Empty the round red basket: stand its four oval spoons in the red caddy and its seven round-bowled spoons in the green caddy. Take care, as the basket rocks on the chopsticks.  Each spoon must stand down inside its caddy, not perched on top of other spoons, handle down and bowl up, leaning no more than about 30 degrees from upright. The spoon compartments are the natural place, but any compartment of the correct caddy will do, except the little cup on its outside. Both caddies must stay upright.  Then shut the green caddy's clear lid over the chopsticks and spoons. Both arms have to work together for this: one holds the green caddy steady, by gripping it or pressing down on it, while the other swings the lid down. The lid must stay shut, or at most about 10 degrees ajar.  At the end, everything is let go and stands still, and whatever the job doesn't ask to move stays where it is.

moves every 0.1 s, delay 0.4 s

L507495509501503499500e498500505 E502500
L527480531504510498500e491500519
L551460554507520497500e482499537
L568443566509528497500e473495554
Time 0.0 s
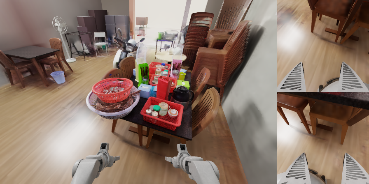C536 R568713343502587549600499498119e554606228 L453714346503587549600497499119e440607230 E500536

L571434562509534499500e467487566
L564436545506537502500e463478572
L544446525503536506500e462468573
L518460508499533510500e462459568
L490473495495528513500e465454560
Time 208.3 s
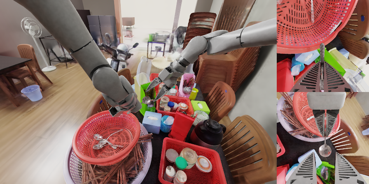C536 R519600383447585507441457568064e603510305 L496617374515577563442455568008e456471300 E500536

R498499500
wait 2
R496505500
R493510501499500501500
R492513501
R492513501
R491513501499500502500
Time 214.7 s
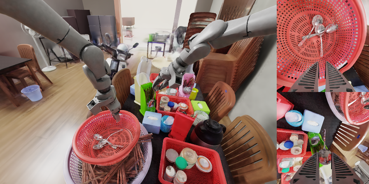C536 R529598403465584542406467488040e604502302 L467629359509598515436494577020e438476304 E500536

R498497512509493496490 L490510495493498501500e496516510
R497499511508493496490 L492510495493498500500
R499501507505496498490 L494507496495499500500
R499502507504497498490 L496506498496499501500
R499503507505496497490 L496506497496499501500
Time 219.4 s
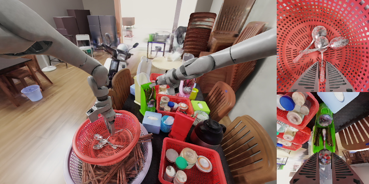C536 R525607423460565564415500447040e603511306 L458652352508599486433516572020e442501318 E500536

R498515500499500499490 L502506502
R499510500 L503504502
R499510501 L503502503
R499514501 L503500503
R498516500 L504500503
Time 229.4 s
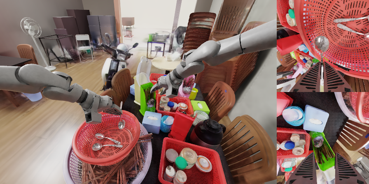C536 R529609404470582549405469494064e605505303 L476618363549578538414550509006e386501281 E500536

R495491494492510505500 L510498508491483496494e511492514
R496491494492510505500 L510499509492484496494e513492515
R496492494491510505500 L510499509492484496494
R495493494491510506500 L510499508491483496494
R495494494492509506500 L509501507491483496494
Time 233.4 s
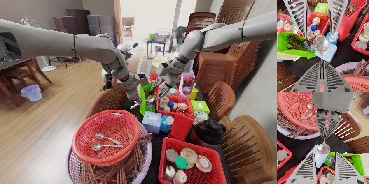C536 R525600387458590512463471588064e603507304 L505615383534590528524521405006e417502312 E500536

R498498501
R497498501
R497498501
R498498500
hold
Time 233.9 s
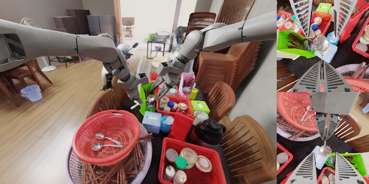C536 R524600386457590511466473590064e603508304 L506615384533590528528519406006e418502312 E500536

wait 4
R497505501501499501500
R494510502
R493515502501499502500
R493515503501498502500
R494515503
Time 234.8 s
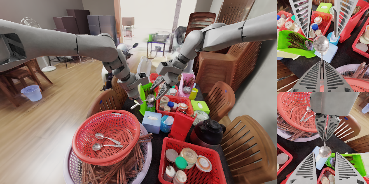C536 R524600386456589511466473590064e603508305 L506615384533590528528519406006e419502312 E500536

R493515504502498501500
R494515503502498502500
R497510502
R500504502
R500501503501500500460
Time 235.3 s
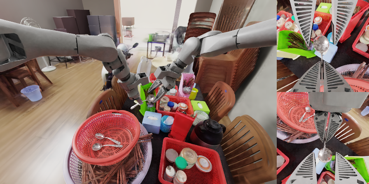C536 R520606387453588511466471589064e603512306 L506615384533590528528519406006e419502312 E500536

R500501502501500499460
R501501502501500499460
R501501502501500499460
R501501501500500500460
R501501501500500500460
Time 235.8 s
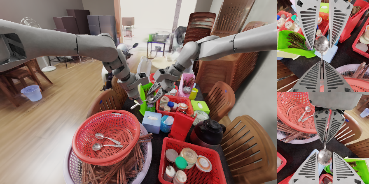C536 R519608387452587511465470589041e602514307 L506615384533590528528519406006e419502312 E500536

L500500499500500500521
L500500499500500500521
L500500499500500500517
hold
hold
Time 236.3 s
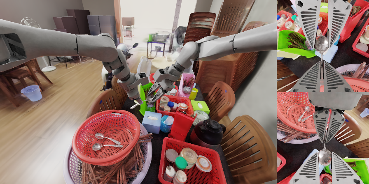C536 R519609387452587511465469588041e602514307 L506615384533590528529519406008e418502312 E500536

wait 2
R503498500 L498494498
R507496501 L496489497
R510495502 L495486497
R511494503 L495486495
R511494503 L495485495
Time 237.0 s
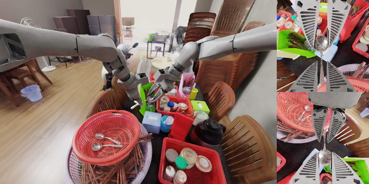C536 R519609388452587511465469588041e602514307 L506615384533590528529519406025e418502312 E500536

R510495502 L496486495
R507496504503497498490 L493495494499502501495
R505497505506494496490 L491503492498503502495
R502497506507492496490 L489507493498504503500
R500497505506493497490 L492506495499504502500
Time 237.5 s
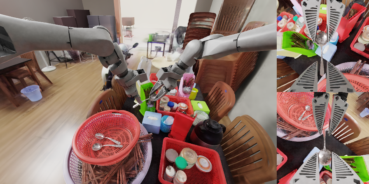C536 R523607389452587511465469589041e604514306 L503608382533590528529519406025e416499310 E500536

R501498505506493497490 L493505495499504502500
R502497505507492496490 L492506493499504502500
R501496505507492496490 L491506492499504502500
R500496504506493497490 L492505493499504502500
R501497504506493496490 L492505494499504502500
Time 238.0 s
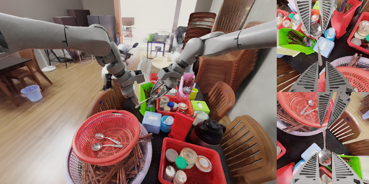C536 R525606391456589514455464582041e603513306 L499610378531592524523517404020e414497308 E500536

R502497504507492496490 L491506493498504502500
R501496503507492496490 L491506492498504502500
R500496502506493497490 L492504494499504501500
R500496503506493497490 L492505494499504502500
R501496503506492496490 L491506493499504502500
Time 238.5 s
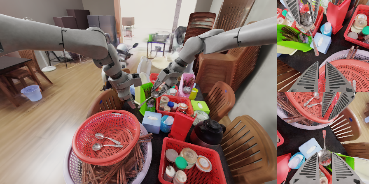C536 R526604394460590519442460571041e603510306 L494613374528594520516516403020e413497307 E500536

R502496503507492496490 L491506492499505502500
R501496502506493497490 L492505493499504502500
R501496502505493497490 L492504494499504502500
R502496503506492496490 L491506493498504502500
R502496503507492496490 L491506492498504502500
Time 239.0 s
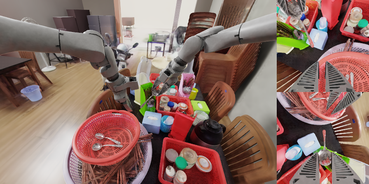C536 R527603396464590524431457558041e602508305 L489616371526595516510514401020e412496306 E500536

R501496502506493497490 L492505493499504502500
R502496502506493497490 L492505493499504502500
R503497503506493496490 L491506492499504502500
R502496503506492496490 L490506492498504502500
R501496502506493497490 L492505493498504501500
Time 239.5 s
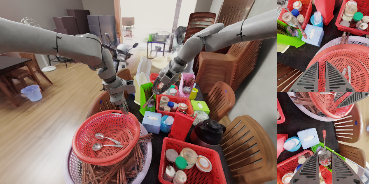C536 R528601398467589530421456543041e603505304 L484620367522597511503511401020e411496306 E500536

R501497501506493497490 L491505494499504502500
R502497503506493497490 L489506494499504502500
R502496505506492496490 L490506492498505502500
R502497502505493497490 L492505493499504502500
R501498502506493497490 L492505493499504502500
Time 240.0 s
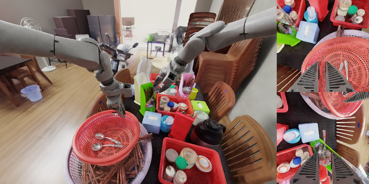C536 R529600399469588535414458530041e603504303 L479622363520598508497508400020e410496305 E500536

R501498503506493496490 L491506492498504502500
R501497505507493496490 L490507492498504502500
R501497504506493497490 L491506494499504502500
R501497504506493497490 L491506493499504503500
R501498505506493496490 L491507492498505503500
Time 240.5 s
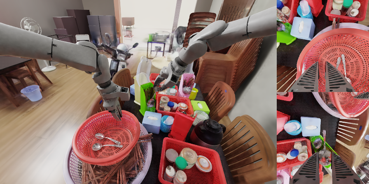C536 R531599402470586541409462514041e604502302 L474626360516599504490506401020e410495304 E500536

R500498505507492496490 L490508491498506503500
R500498504506493497490 L492506494499504502500
R500499504505493497490 L492506494498504502500
R500499507506493496490 L491508492498505502500
R499499507507492495490 L490508493498505503500
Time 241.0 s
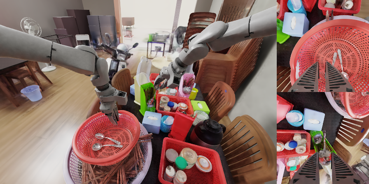C536 R531597405471583547405468498041e605501301 L469629356512599501484502401020e410496305 E500536

R499499504505494497490 L493506495499504502500
R498500505505494497490 L494506495499504502500
R498500507506493497490 L493507494498505503500
R497501506506492497490 L493508493498505503500
R498503505505493497490 L493507496498504502500
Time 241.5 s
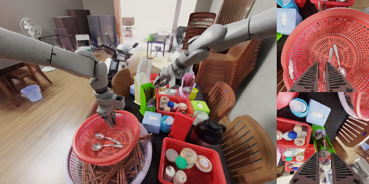C536 R531597408470580552405475483041e605500301 L465633353508600497477499403020e410496305 E500536

R498503505505494497490 L493507495498504502500
R497504505505494497490 L494507496498504502500
R496504504504494497490e496497502 L495507496498503502500
R497504504504495497490e496497502 L495507497499503502500
R497500506504496497490 L495506496499503502500
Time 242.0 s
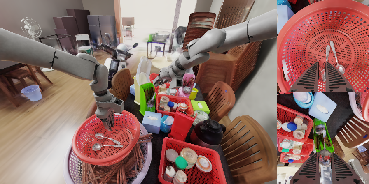C536 R531596412469576556406483470041e605501301 L462636350504600494471496404020e412497306 E500536

R497500504503496498490 L496505496499503502500
R498502503503496499490 L497505497499503502500
R500503503502497499490 L497504498
R499503503502498499490 L497504498
R499503503502498499490 L497504498499502501500
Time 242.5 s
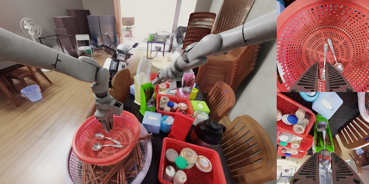C536 R529597415467574559409491460041e603500302 L460638349500600493467493406020e413497308 E500536

R499503502501498499490 L498504498
R499503501501498499490 L498503499
R500502501501498498490 L497503499499502501500
R500503501 L497503499
R500503501501498499490 L498503499
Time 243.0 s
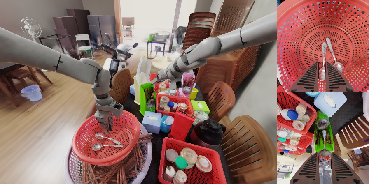C536 R528598416466572561410494457041e603501303 L459640348499600492465492407020e414498308 E500536

R500503501 L497503499499501501500
R500502501501498499490 L497503499
R500502501 L497503498499502501500
R500502501501498499490 L498502498
R500502502 L498502499
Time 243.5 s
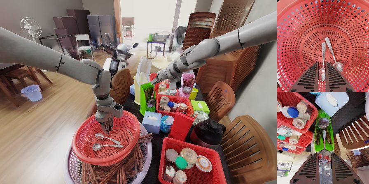C536 R528598418466571561411497454041e602501303 L459641348498600491463491407020e415498309 E500536

R500502502502499499490 L497503499500501501500
R499503502 L497503499499502502500
R500503500501499499490 L498502499
R501503499 L498502500
R502502500
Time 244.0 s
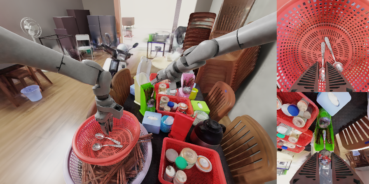C536 R527598419465570562412499452041e602502304 L459641347497599490462490408020e415499309 E500536

R501502499
R501502499
R501501499
hold
hold
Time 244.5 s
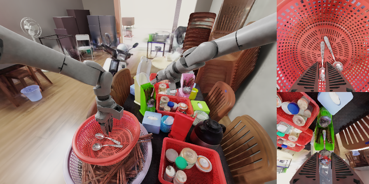C536 R527598419465570563413500451041e602502304 L458642347496599490461489408020e417499310 E500536

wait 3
R499505502500499501490 L500506499
R498510504501498502490 L499512499
R498514506 L500515499
R498514505500499501490 L500515499
R496513505501498501490 L500515499
R496513506501498502490 L500516499
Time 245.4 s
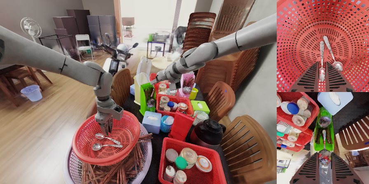C536 R526600420464569562414500450041e601503304 L458644347495599489461488409020e417500311 E500536

R498509504 L500510499
R499511502 L500507500
R499513502 L501505501
R499516501 L501506501
R499516502 L501507501
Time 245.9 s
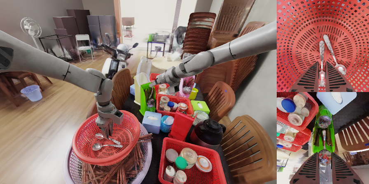C536 R525606422461568562415499448041e601508306 L457651346495599489461488409020e418504312 E500536

R499516502499500499490 L500507501
R499516502 L500507500
R499517501 L500506501
R499512500 L501504501
R498511501 L501502501
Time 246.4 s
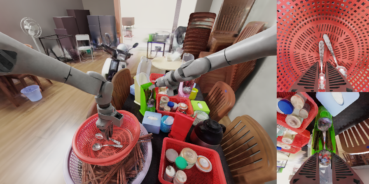C536 R525612423461568562415499447041e600512308 L457654345495599489461488409020e418506313 E500536

R499512502499500500490
R499515501
R498516500
R497516500
R498515502499500500490
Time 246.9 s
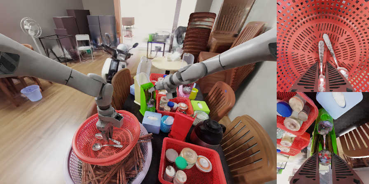C536 R525618423461569562415499447041e598516310 L457656345495599489461488409020e418507313 E500536

R498516501e492507505
R498512500
R498513500 L500500500500500500480
R499516500 L500500500500500500480
R500519499498501500490 L500500500500500500493
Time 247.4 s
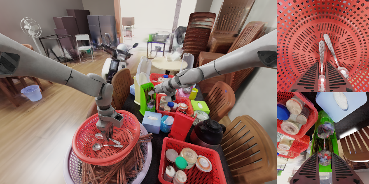C536 R525625424462569561415499447041e596520311 L457656346495599489461489409020e418507313 E500536

R500520498 L500500500500500500494
R500520498 L500500500500500500494
R499520498498500500490
R499519498
R499514498
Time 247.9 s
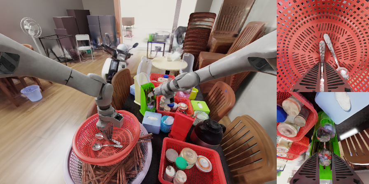C536 R524631425462570561415499447041e593524313 L457656346495599490461489409007e418507313 E500536

R499508497498500500515 L500495500
R499502499499500500515 L500491500
R499501499499501500514 L500487500
L499486500
R502495497 L499485499
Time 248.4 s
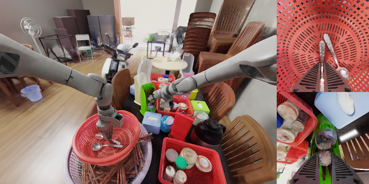C536 R524638425462571560415499447041e592528314 L457655346495599490461489409007e418507313 E500536

R504491494 L499484499
R506487493 L499484499
R508488493 L500484499
R508487494 L500483499
R508486495 L500483499
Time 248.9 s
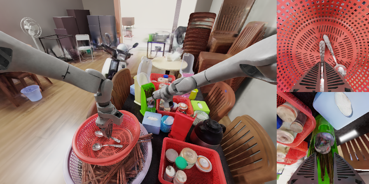C536 R524638423462571559415498447053e592527313 L457650346495599490460489409007e417503312 E500536

R508486494 L500483499
R508486494 L500483499
R506490497 L500488500
R505489498 L500488500
R506489495 L501485498
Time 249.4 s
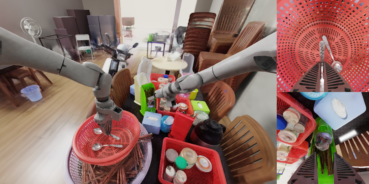C536 R526632419462572558415498447053e596521311 L457642346495599490460489409007e416499310 E500536

R507487494 L501483499
R507486494 L501483500
R507486495 L501483500
R508487494 L501483499
R508487494e505485493 L501483499
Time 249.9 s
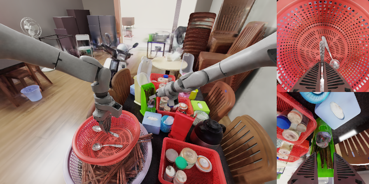C536 R528627416462571559415498447053e600516309 L457636346495599490460489409007e415495307 E500536

R507487494e505485493 L501482499
R503488497 L500487499e504488495
R502494499 L500494499e504491498
R503499501 L501497501
R503500501 L502498501
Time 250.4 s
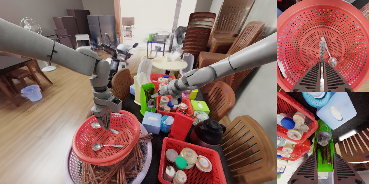C536 R531622412462572559415498447053e603511306 L457629346495599490461489409007e414491305 E500536

R502500501
R502500501
R502500501
hold
hold
hold
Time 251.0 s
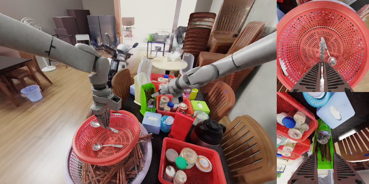C536 R531619411462571559415498447053e604509304 L457627346495599490461489409007e415488304 E500536

hold
R500497496497503503500 L502498501502508501494
R499495493493507506500 L503496503505515501494
R497493490491508508500 L504496502506519502494
R496493490491507508500 L505495503506519502494
R496493489491507508500 L506495504506519502494
R496492490491507508500 L506495504506519502494
R497492490491507508500 L507495505506520502494
R497492491491508508500 L508495505506520502494e508488496
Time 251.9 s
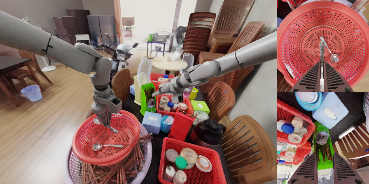C536 R532618408462574556410485458053e605508303 L459625347492600499441494419007e415485302 E500536

R496491491491508508500 L509495505506519502494e508488496
R498492491491508508500 L509494506506519503494
R498492491491507508500 L509495506506519503494
R498492492491507508500 L510495506506519502494
R498492492491508508500 L511495506506519502494
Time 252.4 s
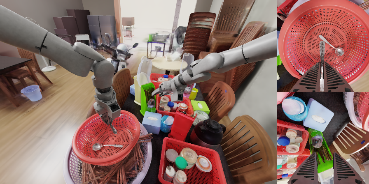C536 R530615404459576550409468474053e607508301 L461623349490599511420499440007e417481300 E500536

R499493491491508507500 L511495506506519502494
R498492491492508507500 L511496506506519502494
R498491492492508508500 L511496507506519502494
R497492491491507508500 L511496507506519503494
R497492491491507508500 L512496506505519503494
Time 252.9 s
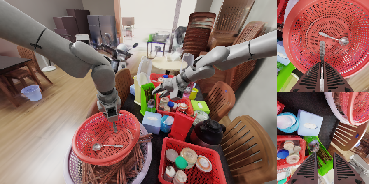C536 R530612400455578544412452494053e610508299 L466620353493597525405501469007e420477299 E500536

R498495495495505505500 L508498503503512501494
R498495495495505504500 L507498503503511501494
R497493492493506506500 L509497506505515502494
R497494494495504505500 L507498503503512502494
R498494494495504505500 L508498503503511501494
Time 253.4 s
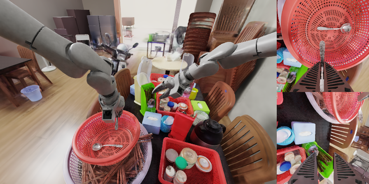C536 R529608396450577539420442513053e612509297 L471618357499593536400499500007e422474297 E500536

R497493493494506506500 L510497507505515501494
R498494495495504505500 L508498504504512501494
R498495495495504505500 L508498503503511502494
R497494493493506506500 L510497506504514502494
R497495494495505505500 L507498505504512502494
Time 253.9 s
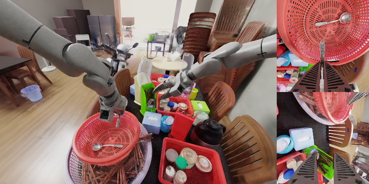C536 R529607393447577536427437527053e614509295 L475616360505590542402496522007e422473296 E500536

R497495493495504505500 L507497506504512501494
R498494493493506506500 L511497506504514501494
R499496493494505505500 L508498505503511502494
R499496493495504505500 L507497507504511502494
R498495492493506506500 L509497508505515502494e494503500
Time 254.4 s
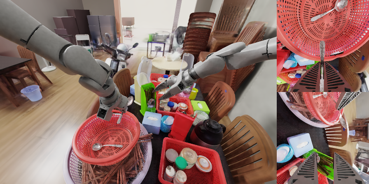C536 R528604390443575534436434540053e616510293 L479615363513587547410491542007e423472296 E500536

R498496493494505505500 L507498506504512501494e492504500
R499496493495505505500 L508498505503511501494
R499495492494506506500 L510497507504514501494
R499496494495505505500 L507498506503511501494
R499496495494505505500 L507498506504511502494
